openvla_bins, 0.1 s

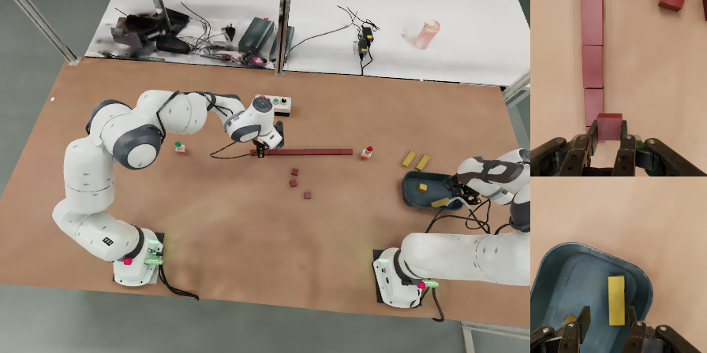R 792 77 1156, -2 39 92, 29 88 -37, 47. L -23 -110 1259, -4 39 92, 4 92 -39, 28. Camera 1178, 2 -39 -92

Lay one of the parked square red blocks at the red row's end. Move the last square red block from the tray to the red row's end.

128 128 128 128 128 128 138 118 125 136 128 128 128 1
